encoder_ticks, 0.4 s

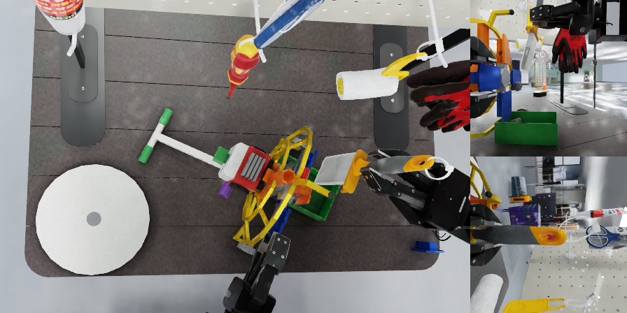R joints -17 -39 40 -82 -44 -16 39, 506 -96 264, 45 89 4, 89 -45 -1, 20. L joints 2 24 -59 -91 -66 28 24, 401 8 126, 89 -45 0, 0 0 -100, 36. Camera 446 212 856, 12 -19 -98, -1 -98 19
1854,1602,2498,1110,1545,1871,2488,20,2066,2325,1379,1018,1294,2369,2324,36

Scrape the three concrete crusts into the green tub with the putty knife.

1847,1633,2508,1143,1560,1859,2484,0,2066,2327,1379,1018,1293,2371,2325,35
